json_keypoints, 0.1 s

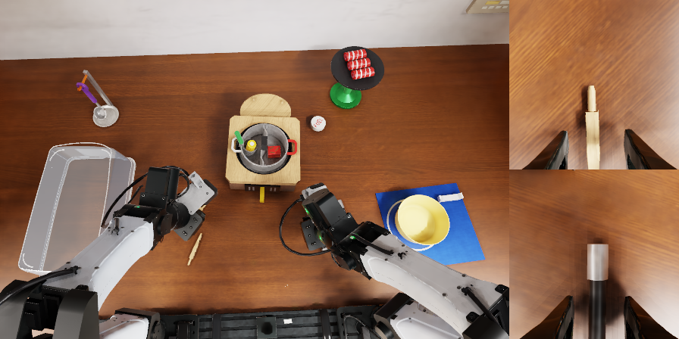R 228 -127 16, 40 11 -91, 29 -96 1, 34. L 261 164 19, 27 -27 -93, -69 -72 1, 36. Camera 67 26 796, 36 -1 -93, -4 -100 0
{"right": {"points": [180.4, -139.7, 125.4, 220.4, -100.8, 15.8, 236.0, -152.4, 16.4]}, "left": {"points": [228.6, 195.9, 129.9, 241.3, 143.9, 18.9, 280.0, 184.1, 18.5]}}

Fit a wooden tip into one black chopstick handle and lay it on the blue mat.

{"right": {"points": [180.8, -139.5, 125.3, 219.7, -99.1, 15.8, 235.8, -150.5, 15.8]}, "left": {"points": [229.3, 196.5, 129.4, 241.6, 145.6, 17.9, 280.0, 186.2, 17.5]}}
